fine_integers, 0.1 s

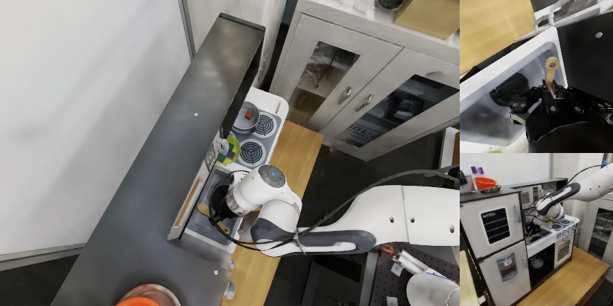R 795 32 21, 32 42 -85, 43 74 52, 18. Camera 744 28 841, 11 -28 -95, -93 -36 0
79544,3215,2060,7647,27392,7541,1836

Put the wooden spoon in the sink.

79840,3437,919,7572,27346,7633,25
